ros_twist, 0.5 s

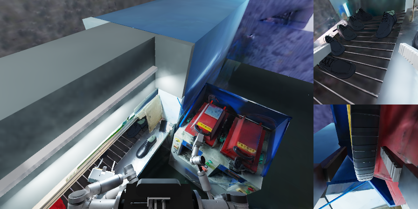R 577 -390 222, 89 -42 -15, -12 9 -99, 47. L 331 401 174, 94 -1 -35, -12 -95 -29, 92. Camera -52 8 1267, 68 0 -73, 0 -100 0

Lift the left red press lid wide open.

right_twist: {linear: {x: 0.000, y: -0.001, z: -0.002}, angular: {x: 0.01, y: 0.00, z: 0.00}}
right_gripper: {position: 0.000}
left_twist: {linear: {x: 0.000, y: 0.000, z: 0.000}, angular: {x: 0.00, y: 0.00, z: 0.00}}
left_gripper: {position: 0.092}
